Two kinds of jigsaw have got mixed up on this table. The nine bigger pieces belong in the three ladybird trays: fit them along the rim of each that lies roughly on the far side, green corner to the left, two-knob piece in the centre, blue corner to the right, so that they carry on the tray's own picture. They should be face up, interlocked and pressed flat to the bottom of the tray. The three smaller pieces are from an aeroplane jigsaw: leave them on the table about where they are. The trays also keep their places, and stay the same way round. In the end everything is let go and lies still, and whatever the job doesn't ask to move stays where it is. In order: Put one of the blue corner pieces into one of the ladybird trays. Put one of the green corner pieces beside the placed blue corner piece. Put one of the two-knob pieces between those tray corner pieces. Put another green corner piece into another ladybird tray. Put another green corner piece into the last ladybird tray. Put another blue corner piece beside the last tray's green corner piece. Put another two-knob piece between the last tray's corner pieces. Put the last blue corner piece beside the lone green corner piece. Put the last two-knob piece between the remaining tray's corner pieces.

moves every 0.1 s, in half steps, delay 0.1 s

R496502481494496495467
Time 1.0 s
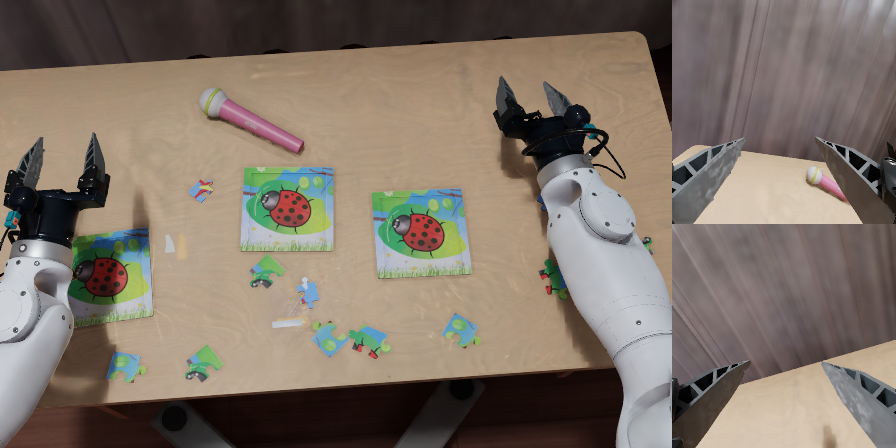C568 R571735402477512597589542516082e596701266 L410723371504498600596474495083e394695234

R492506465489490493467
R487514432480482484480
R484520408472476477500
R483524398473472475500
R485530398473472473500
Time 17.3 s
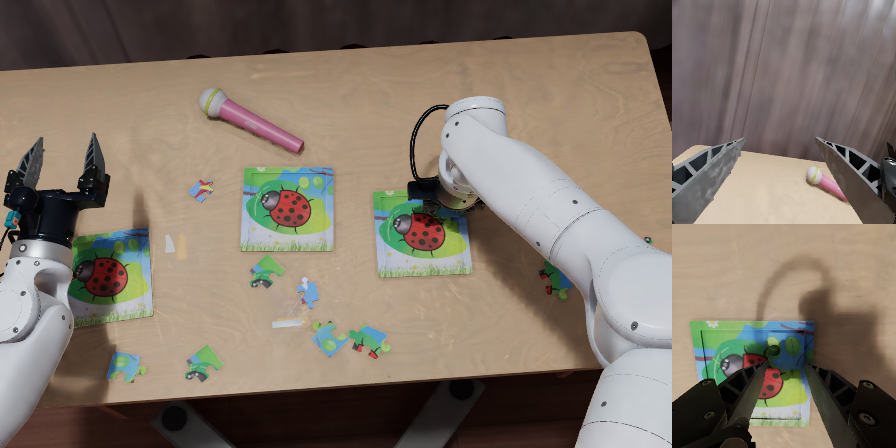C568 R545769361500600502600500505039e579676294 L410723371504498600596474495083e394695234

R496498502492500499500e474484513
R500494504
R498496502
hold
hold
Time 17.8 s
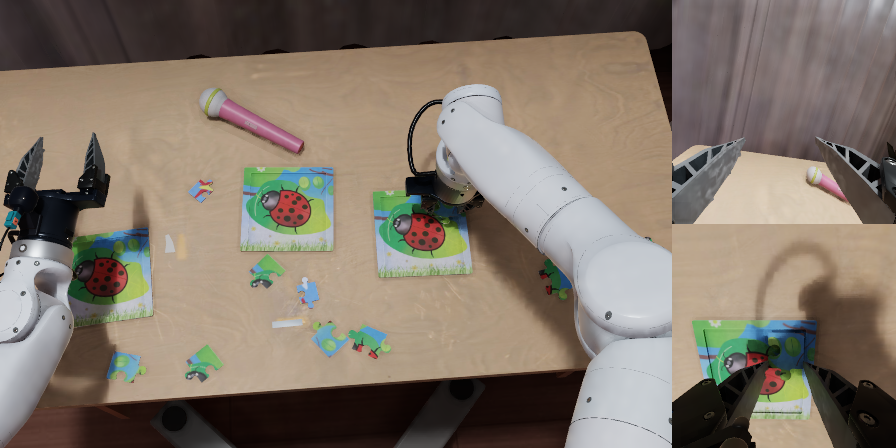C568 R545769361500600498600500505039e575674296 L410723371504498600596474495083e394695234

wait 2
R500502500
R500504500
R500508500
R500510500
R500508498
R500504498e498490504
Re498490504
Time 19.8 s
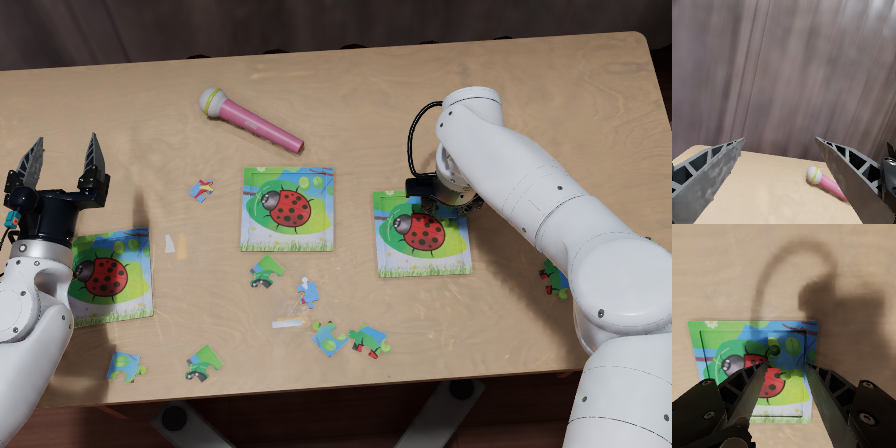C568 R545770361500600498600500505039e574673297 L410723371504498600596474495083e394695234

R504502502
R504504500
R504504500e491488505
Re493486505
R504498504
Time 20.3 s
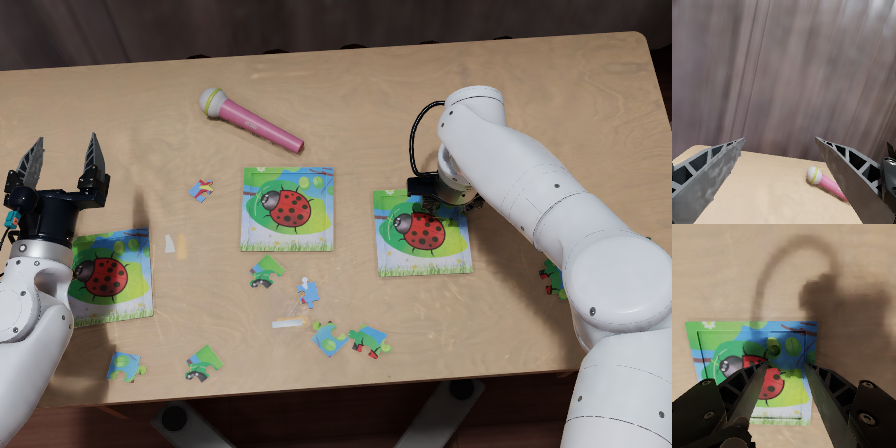C568 R545771362500600497600500505039e573673297 L410723371504498600596474495083e394695234

hold
hold
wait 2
R498496500
R498494498
R498494498498500500500
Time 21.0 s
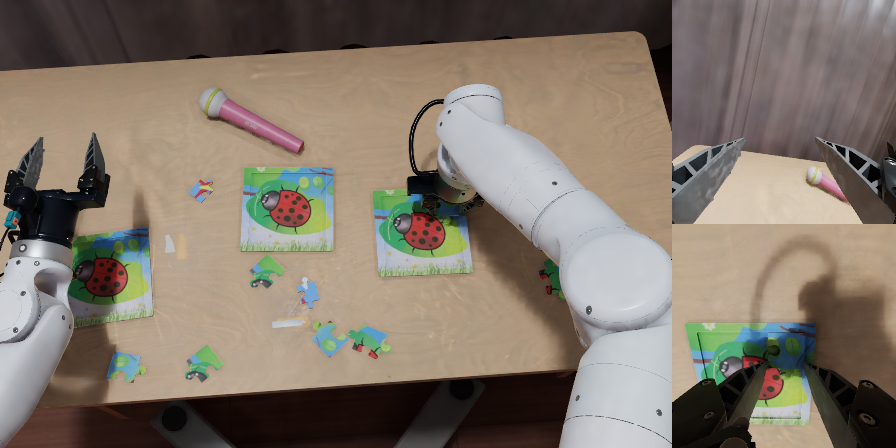C568 R545770362500600498600500505039e572672298 L410723371504498600596474495083e394695234

R498496496
R498498498496500500500
R496500498e487488507
Re491488505
hold
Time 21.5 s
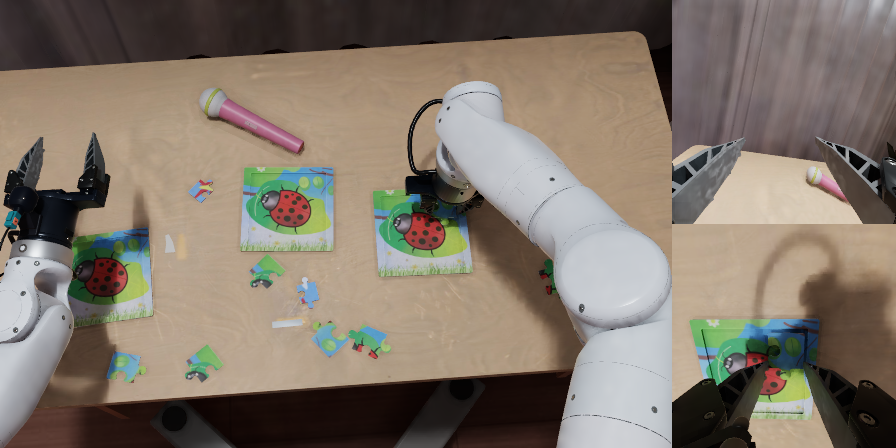C568 R544770361500600495600501504039e571671298 L410723371504498600596474495083e394695234

hold
hold
hold
hold
hold
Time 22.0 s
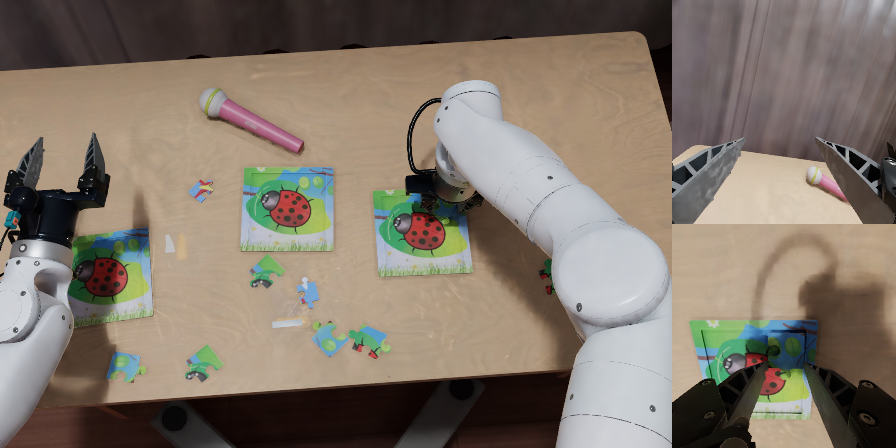C568 R545769361500600495600500505039e570670299 L410723371504498600596474495083e394695234

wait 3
R500502500
R500506500
R500508500
R500506498
R502504498e492496503
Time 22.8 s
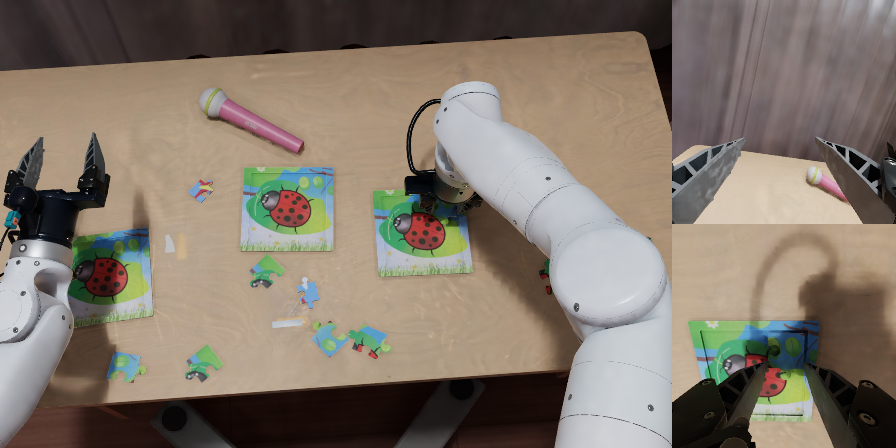C568 R544770361500600495600500505039e570671299 L410723371504498600596474495083e394695234

Re492494503
hold
hold
hold
hold
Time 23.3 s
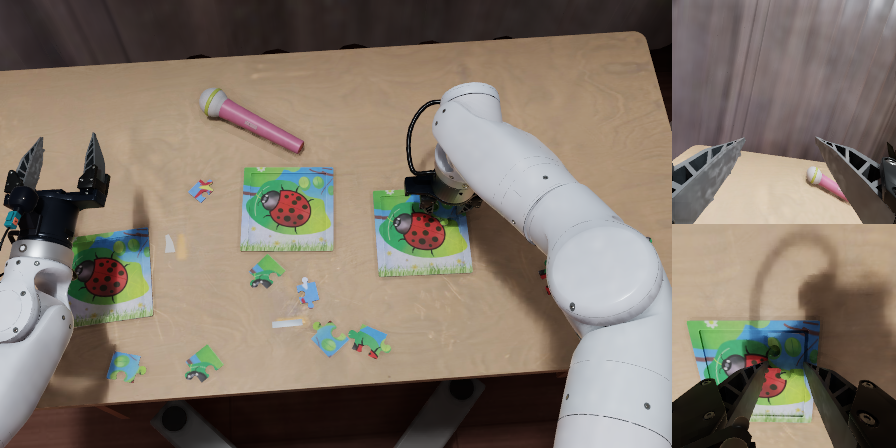C568 R544771361500600495600500505039e569670299 L410723371504498600596474495083e394695234

hold
hold
hold
hold
R500500502
R502500504
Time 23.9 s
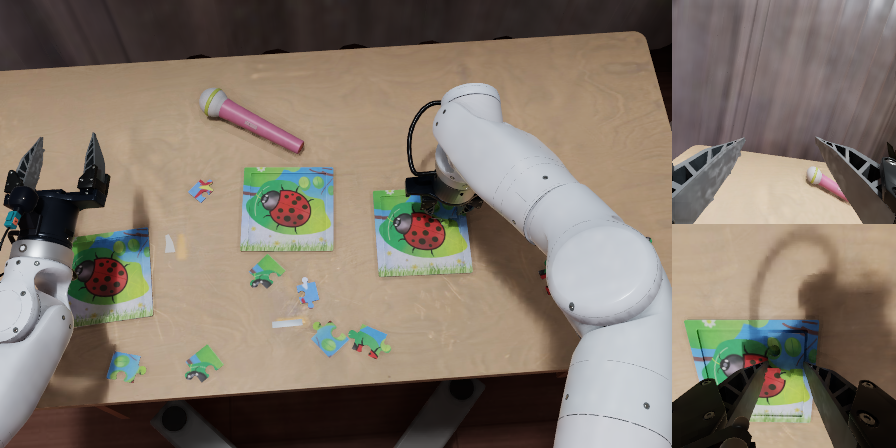C568 R545771361500600495600500505039e569670299 L410723371504498600596474495083e394695234

R504502504
R506502503
R504504500
R502504500e485496504
Re485494504
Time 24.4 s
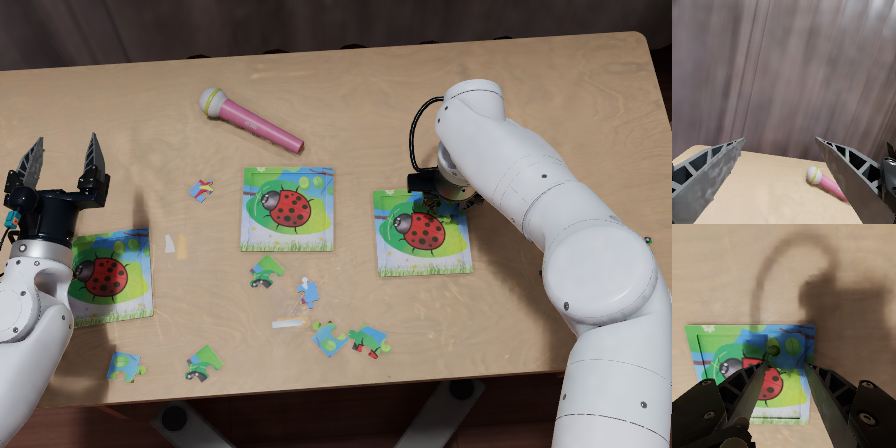C568 R545771362500600495600500504039e568670299 L410723371504498600596474495083e394695234

hold
hold
hold
hold
hold
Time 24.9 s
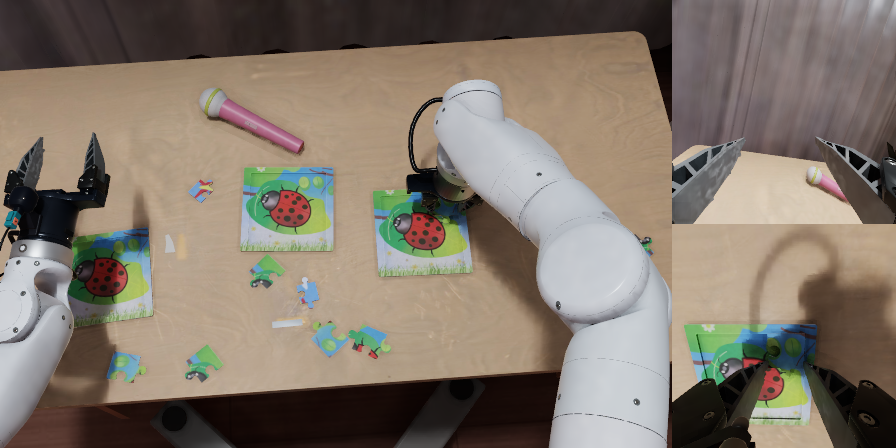C568 R545771362500600495600500505039e567669300 L410723371504498600596474495083e394695234

hold
hold
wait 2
R498498498
R498500498
hold
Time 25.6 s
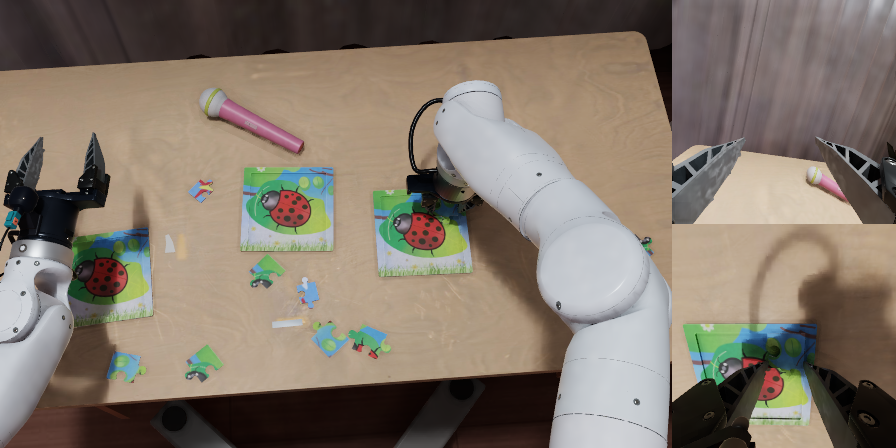C568 R545771362500600495600500505039e567669300 L410723371504498600596474495083e394695234

hold
Re492496503
Re492496503
hold
hold
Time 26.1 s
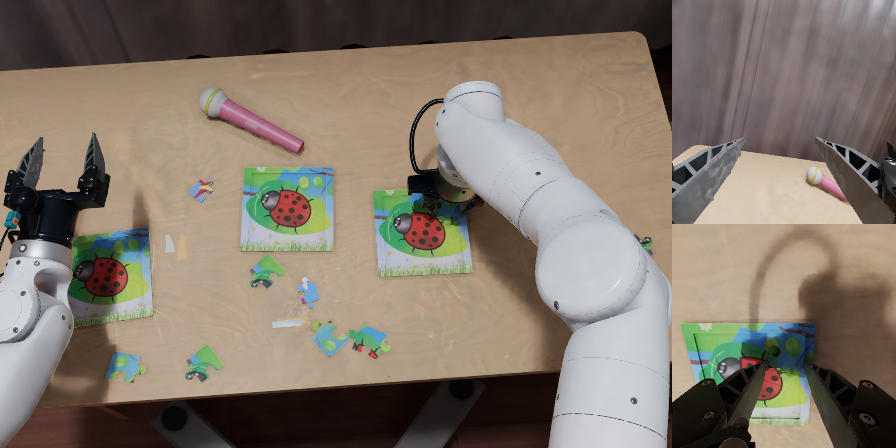C568 R546771362500600495600500504039e567668300 L410723371504498600596474495083e394695234

hold
hold
hold
hold
hold
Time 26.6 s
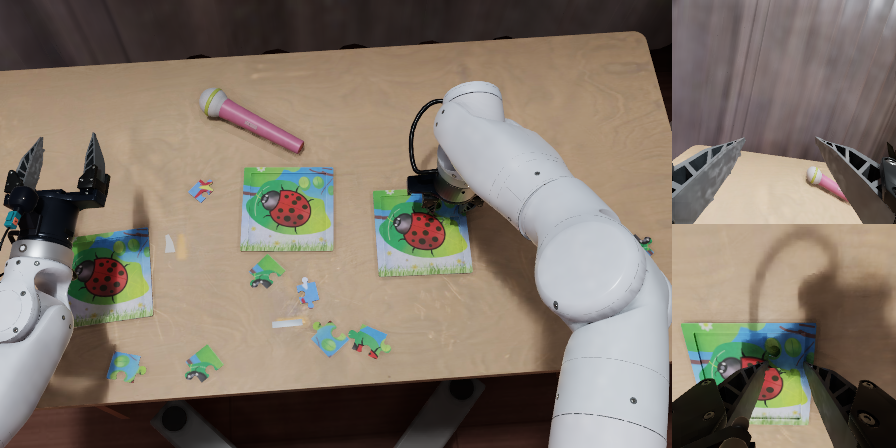C568 R545771362500600495600500505039e567668300 L410723371504498600596474495083e394695234

R500502500
hold
hold
hold
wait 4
R500502500498500500514
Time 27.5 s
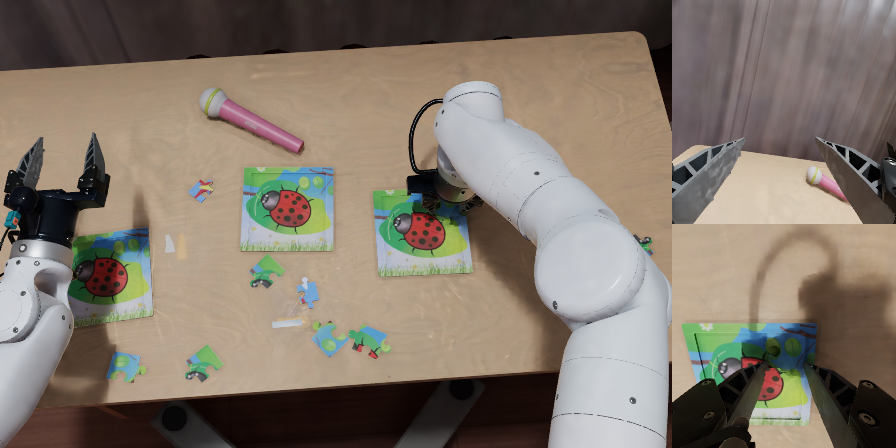C568 R545771362500600495600500505039e567668300 L410723371504498600596474495083e394695234

R500502500498500500506
hold
hold
hold
hold
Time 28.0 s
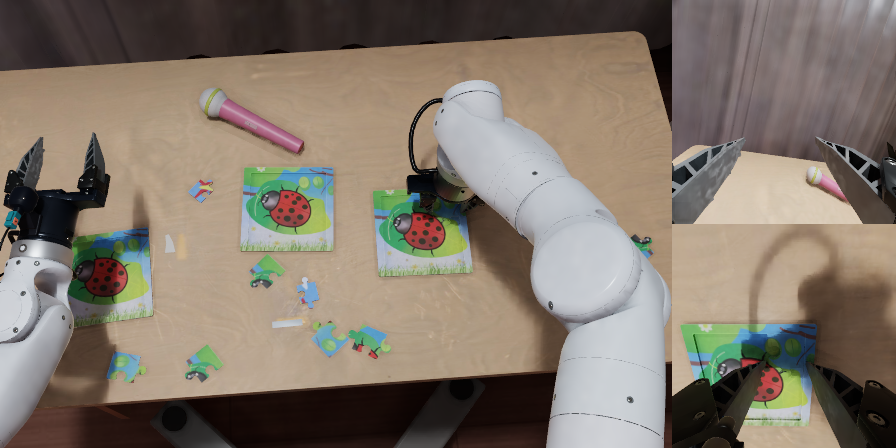C568 R545771362500600495600500505046e566668300 L410723371504498600596474495083e394695234

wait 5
R502482498
R502464498
R526454503502494500500
R548458501504488500500
R581470493504484500500
R600478489504480500500
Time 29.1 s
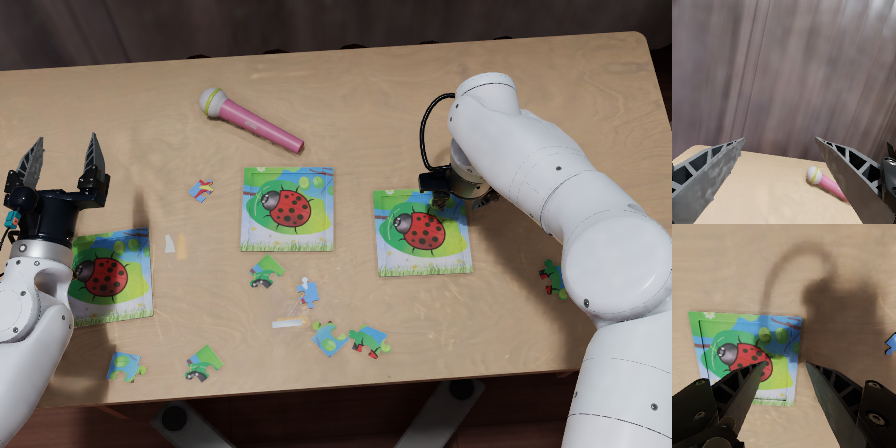C568 R551765361500600495599500512046e573662299 L410723371504498600596474495083e394695234

R612486488502480498500
R608490487502480500500e547474479
R608494485502478500500
R608494485504478500500
R606494485504480500500
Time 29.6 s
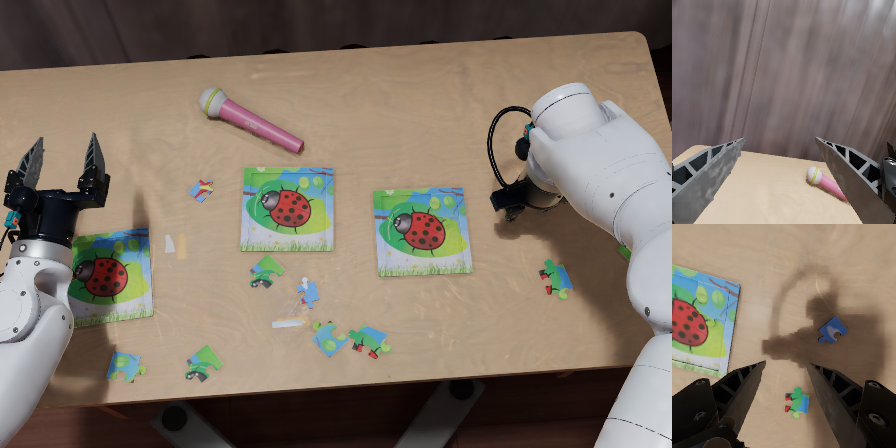C568 R577763357501600497594500534046e585656294 L410723371504498600596474495083e394695234

R606494485502480500500e524486486
R608500487502480500500e515494490
R612504490504478498500
R610516486504478498500
R611524482502478500500
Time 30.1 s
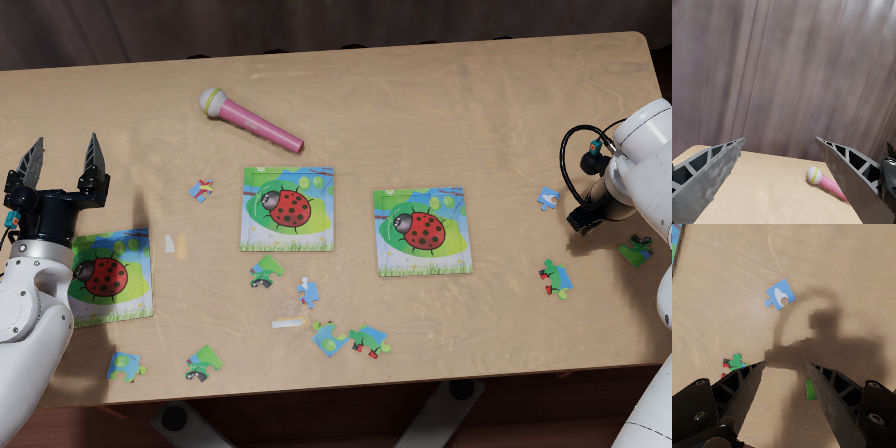C568 R603764353500600500585501553046e591656290 L410723371504498600596474495083e394695234

R586522483500484500500
R566518487500490496500
R531510495
R512504497
hold
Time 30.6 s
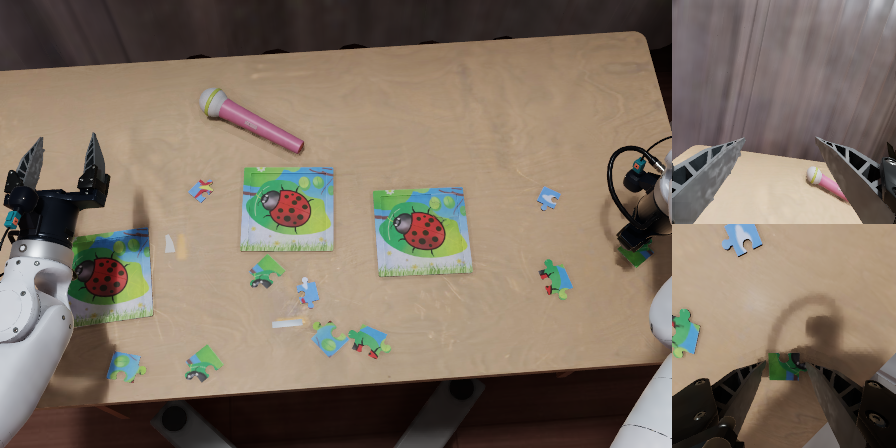C568 R618768350500600500578500562046e592664289 L410723371504498600596474495083e394695234

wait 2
R500506500
R498512496500498500500
R497514494
R498510496
R498510500
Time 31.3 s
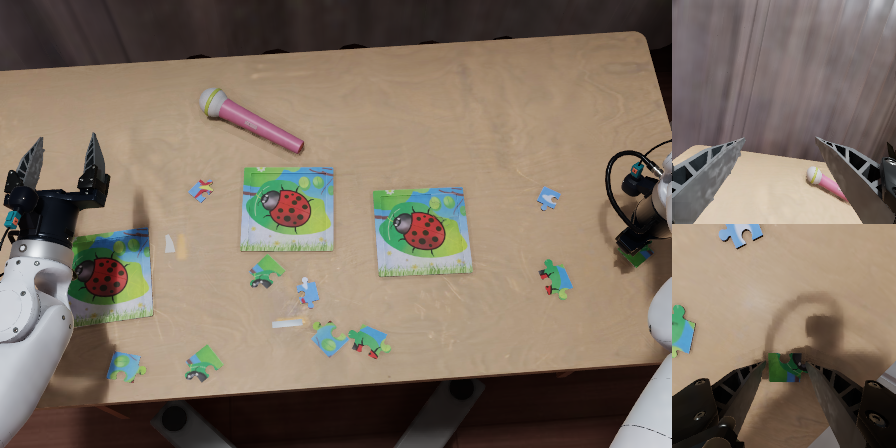C568 R618770350500600500578500563046e592665289 L410723371504498600596474495083e394695234

R500512500
R498510500
R498506500
R500504504
R500502504
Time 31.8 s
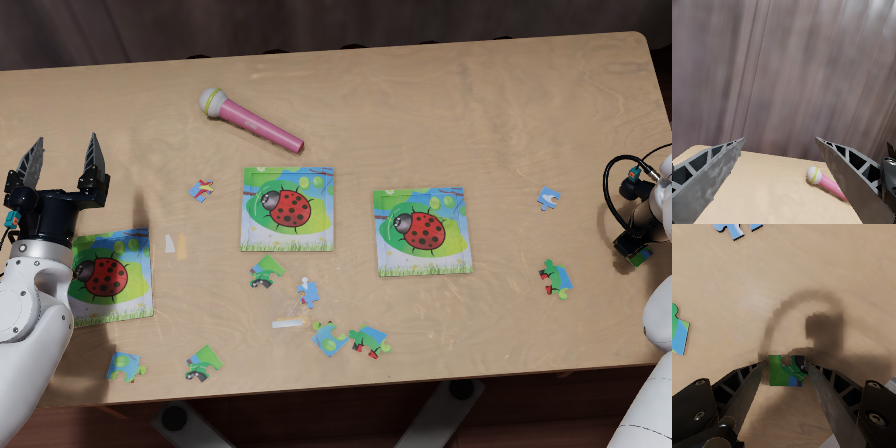C568 R618772349500600500578500563046e592667289 L410723371504498600596474495083e394695234

hold
R498500502
R498500502500498502490
R498500500500498502490
R500502500500500500494
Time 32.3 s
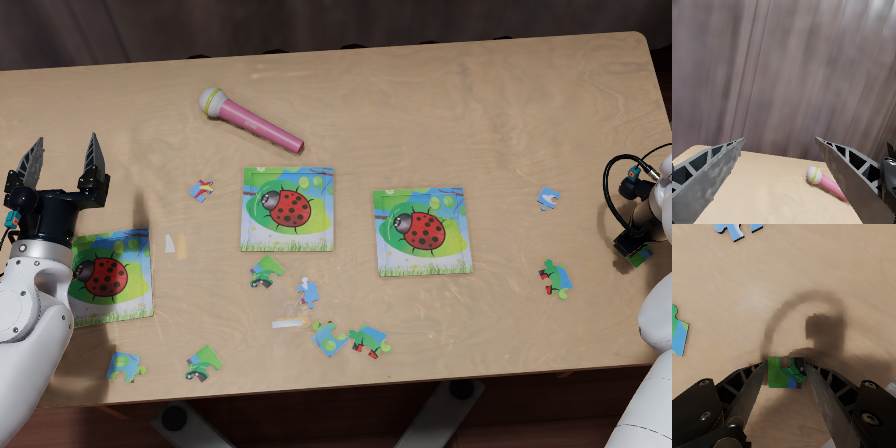C568 R618772350500600500577500563041e591668289 L410723371504498600596474495083e394695234

hold
hold
hold
R500500500500500500506
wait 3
R498480500
R496458500
R489456507502510500500
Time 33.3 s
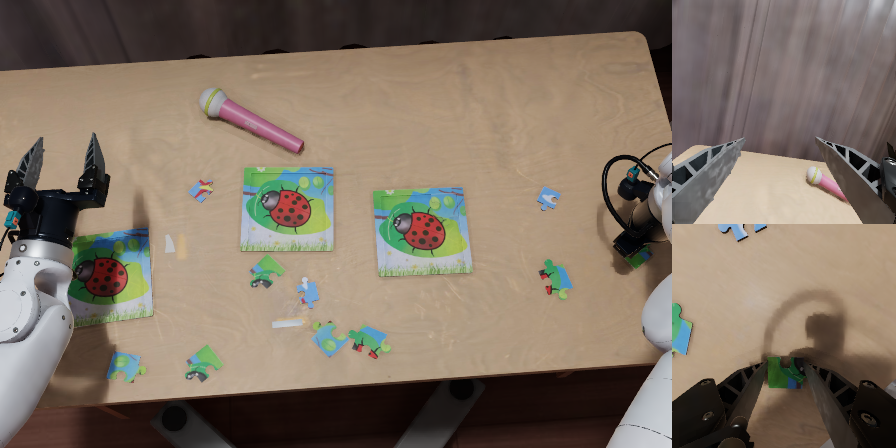C568 R617771349500600499577501563040e592666289 L410723371504498600596474495083e394695234

R481466510504518500500
R473474507504518502500
R473474509504518502500
R475480509504518502500
R473488509502518502500
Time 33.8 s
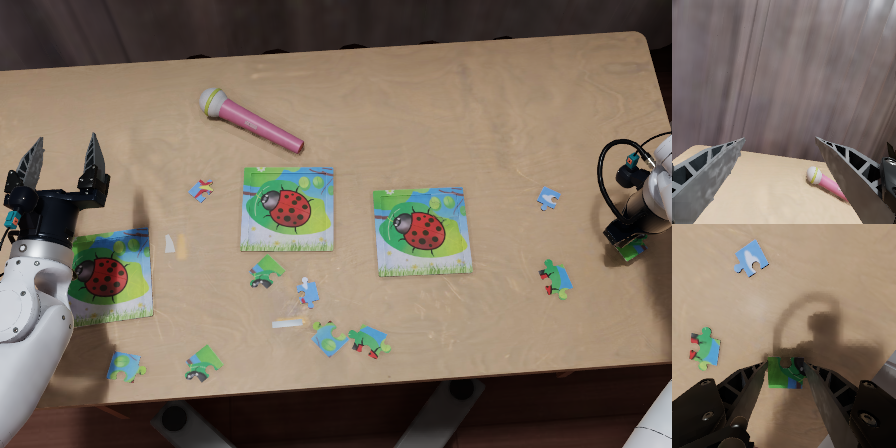C568 R611764350499600501587500550040e595657287 L410723371504498600596474495083e394695234

R473490507502518502500
R473490507502518500500
R473490507502518502500
R473492507504516502500
R475492505504518500500
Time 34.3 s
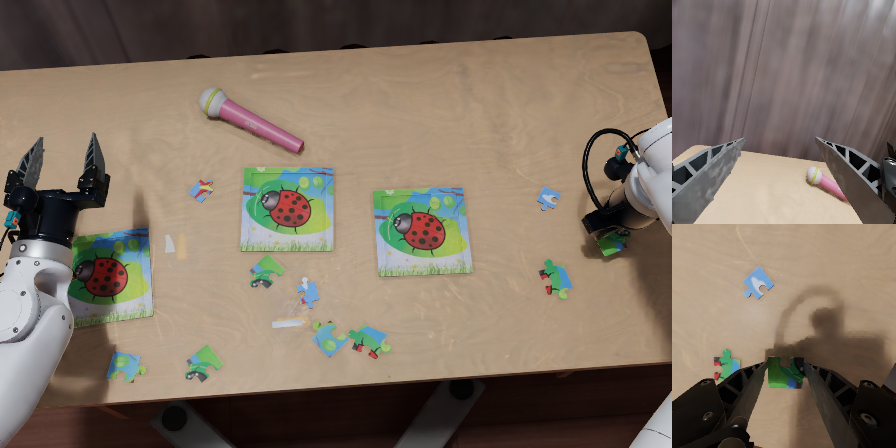C568 R605763351499600502593500536040e596654286 L410723371504498600596474495083e394695234

R473492505502518502500
R473494507502516502500
R475496507502516500500
R475498503502518500500e493486505
R475498503502518500500e489484507
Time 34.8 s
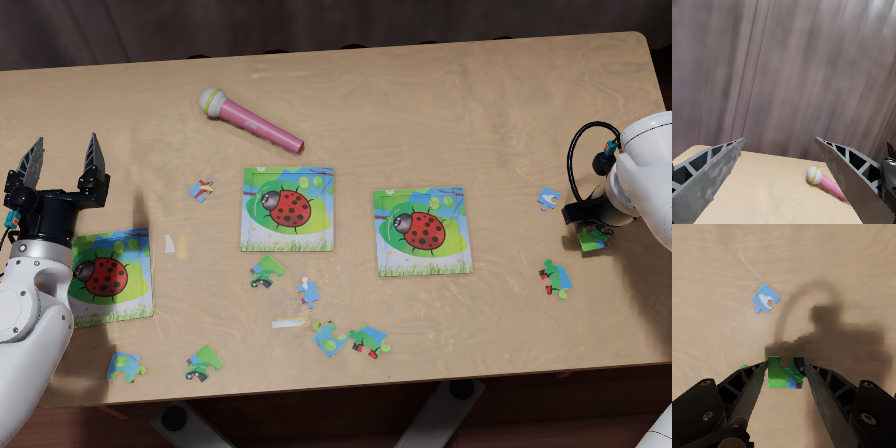C568 R599763352499600504598500520040e597654286 L410723371504498600596474495083e394695234

R477494508502516498500
R473494509502516500500
R471494507502516500500
R471494507502516500500
R469494509504518500500
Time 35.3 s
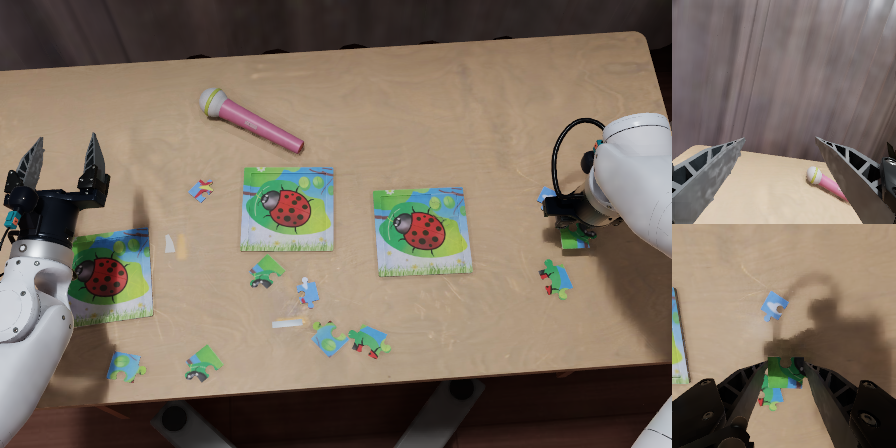C568 R592763353500600505600500504040e595652287 L410723371504498600596474495083e394695234

R471496509504518500500e483484510
R471496507502516500500e481484512
R475494509502516498500
R471494509504518500500
R469494509504520500500
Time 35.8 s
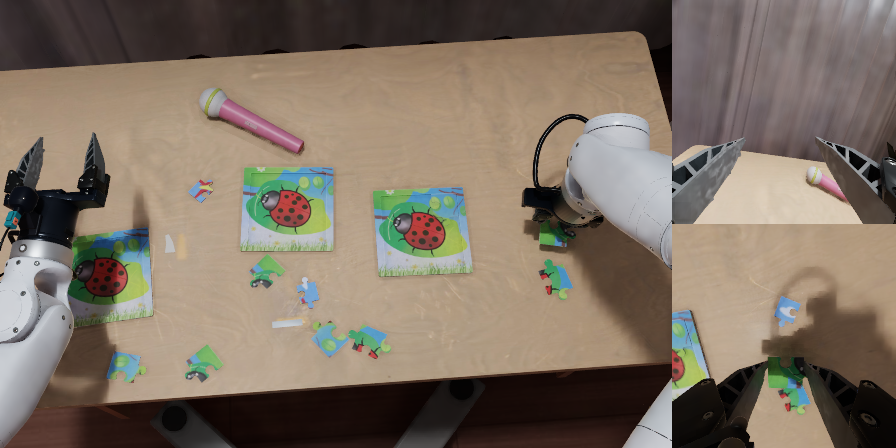C568 R585763354501600507599500486040e592650289 L410723371504498600596474495083e394695234

R469494509502520500500
R469494509502518498500
R469496509502518498500
R467496509502518500500
R467496509504520500500e508520497
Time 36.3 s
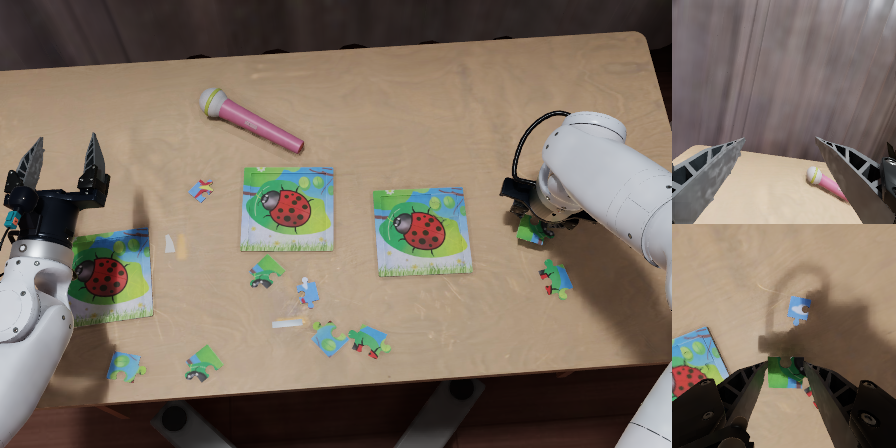C568 R578762356503600508595500467040e590649290 L410723371504498600596474495083e394695234

R467498507502520498500e515528496
R466502502502522502500
R467502505502522502500
R467500507502520500500
R467498509502520498500e504534498
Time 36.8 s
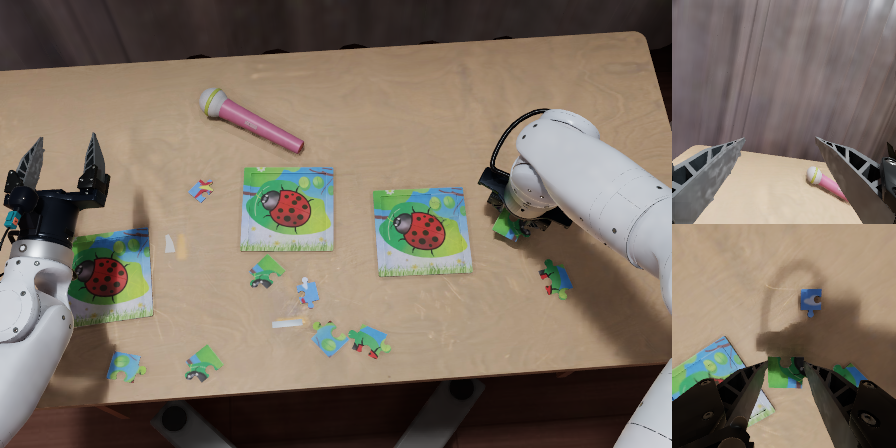C568 R570762357506599509586500450040e590653291 L410723371504498600596474495083e394695234

R465500504502520500500
R470504503502522500500
R469502505502522500500
R465500506502520500500
R467500505500520500500
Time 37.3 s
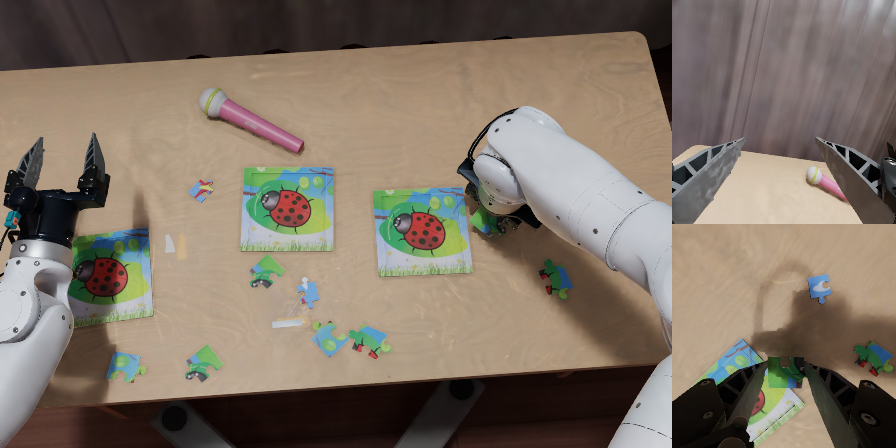C568 R561762359509599510574500432040e589661292 L410723371504498600596474495083e394695234

R465500506502520500500
R465502506502522500500
R463502506500522500500
R463502506502522498500
R463500506502522498500
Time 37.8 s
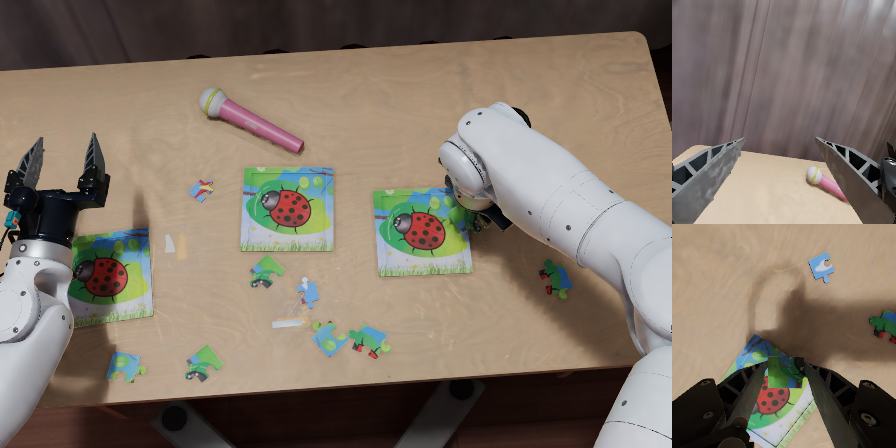C568 R553762360512599509560500420040e585667293 L410723371504498600596474495083e394695234

R463502506500522500500e475536507
R463504508502522500500e471540505
R461510504500524500500
R461508504500522498500
R461506508502522498500
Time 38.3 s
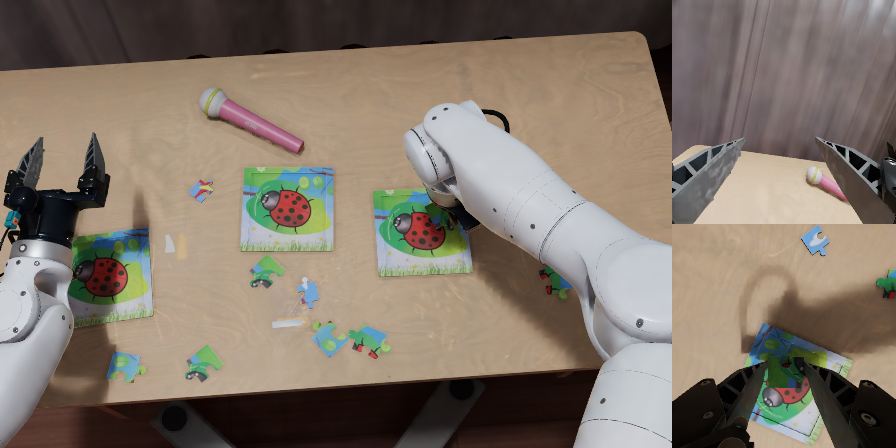C568 R544763361516599507540500408040e576674296 L410723371504498600596474495083e394695234

R461508508502522498500e459536506
R463510508500524498500e455542503
R458518501498526502500
R459514504500524500500
R461510506502522498500
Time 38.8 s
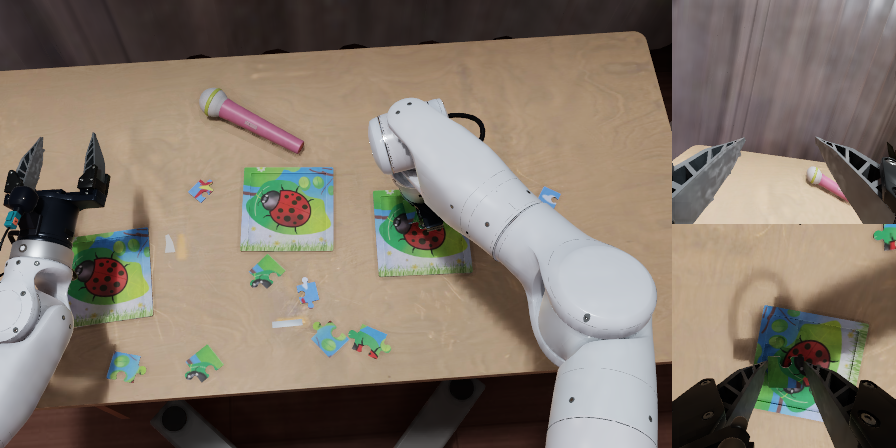C568 R536766362518598504520500402040e566680297 L410723371504498600596474495083e394695234

R461510506500522498500e442524500
R463512506500522498500e436524497
R472512499500512502500
R488504501
R502498504
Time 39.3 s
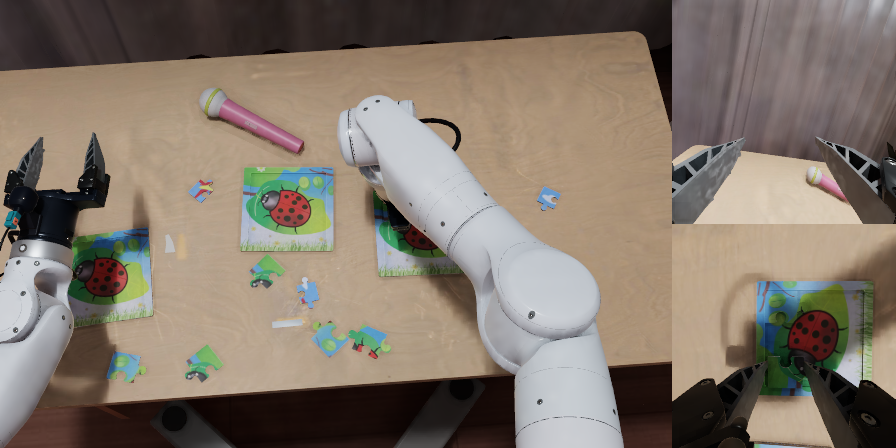C568 R528768363520598501505500400040e554684298 L410723371504498600596474495083e394695234

R502498504
R502496504
R502496504
R502498502
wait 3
R502502502
R500508504
R500510502
R496512498
R498508496
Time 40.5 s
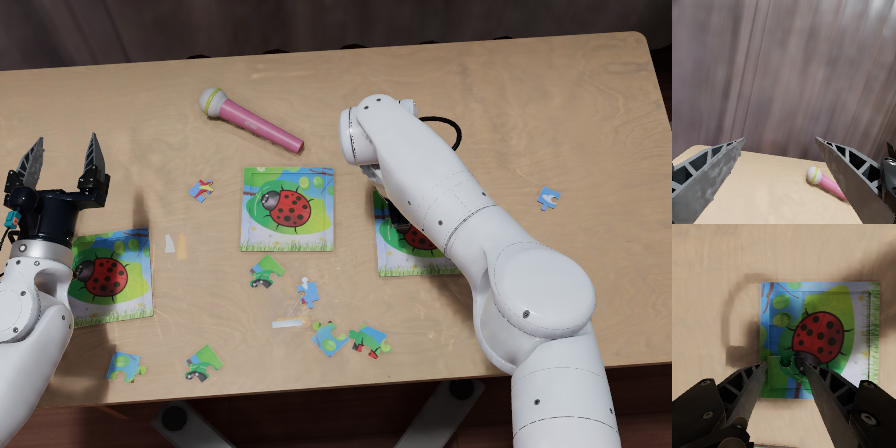C568 R529769364520598502505501400040e553684298 L410723371504498600596474495083e394695234

R498506496
R498504496
R498504496
R498504496
R498504496
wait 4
R498500502
R498500504
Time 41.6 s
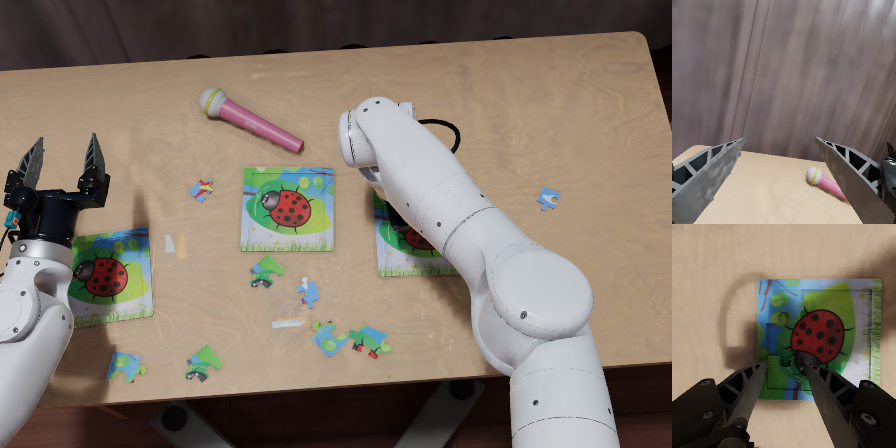C568 R529770364520598501505500400040e552684297 L410723371504498600596474495083e394695234

R496500504
R493500505
R493500505
R494498503
R496498502
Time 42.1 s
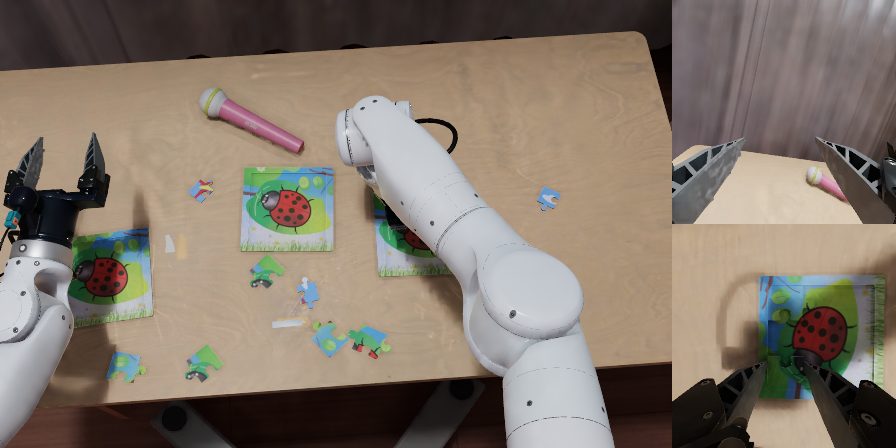C568 R528771364520598501505500400040e550685297 L410723371504498600596474495083e394695234

hold
hold
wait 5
R502500502500500500514
R502500502500500500505
hold
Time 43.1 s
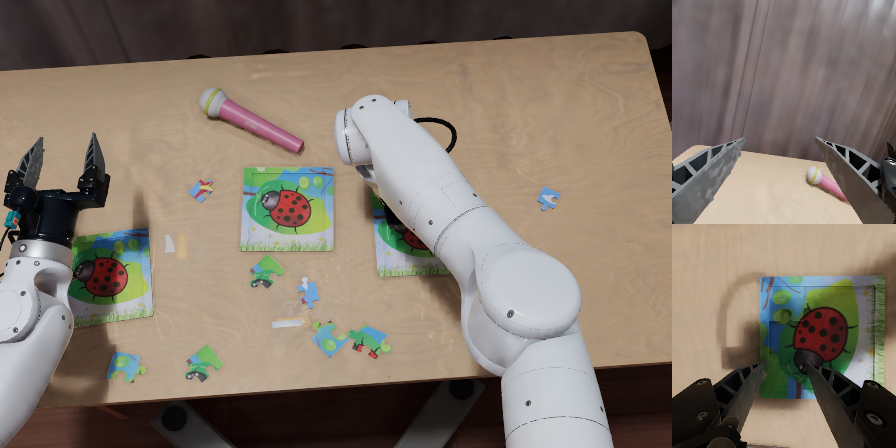C568 R528770365520598501505500400046e550684297 L410723371504498600596474495083e394695234

hold
hold
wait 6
R500484498500500500504
R502468496
R525462491500496498500
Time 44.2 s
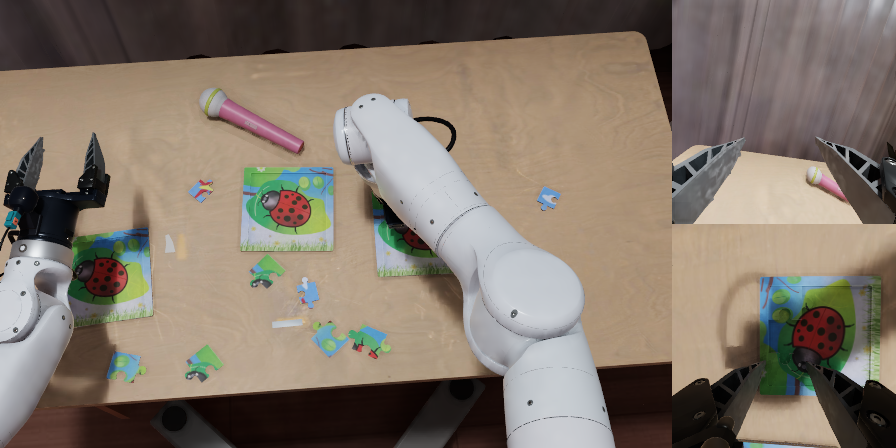C568 R527767364519598501505500400048e555683297 L410723371504498600596474495083e394695234

R546466483
R578478468500494496500
R597486456500490496500
R608496449500490496500
R608504445500490496500
